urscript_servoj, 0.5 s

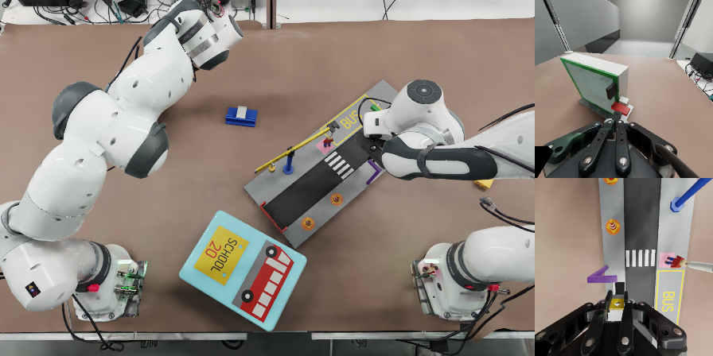R joints 1 -12 33 -158 5 149 -100, 335 -322 127, 4 -5 -100, 77 64 0, 24. L joints -52 52 31 -79 20 93 -131, 593 396 144, -13 82 -56, 99 16 0, 0. Camera -80 21 1045, 34 1 -94, 0 -100 -1
servoj([0.0181, -0.2068, 0.5704, -2.7518, 0.0911, 2.6026, -1.7465]) # right
rq_move(182) # right
servoj([-0.9115, 0.9038, 0.5433, -1.3721, 0.3446, 1.6237, -2.2845]) # left
rq_move(255) # left

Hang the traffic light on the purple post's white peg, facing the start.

servoj([0.0081, -0.1981, 0.5898, -2.7718, 0.0532, 2.6327, -1.7024]) # right
rq_move(255) # right
